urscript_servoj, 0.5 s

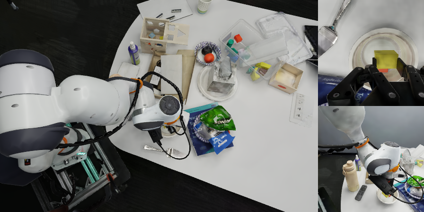R joints -32 10 10 -147 -1 158 -16, 421 -158 85, 2 3 -100, 11 99 3, 43. Camera 280 -306 1076, 15 23 -96, 84 -55 0
servoj([-0.5569, 0.1751, 0.1785, -2.5710, -0.0112, 2.7643, -0.2796])
rq_move(130)

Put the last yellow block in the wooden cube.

servoj([-0.4957, -0.0295, 0.2764, -2.5626, 0.0460, 2.5473, -0.1839])
rq_move(246)
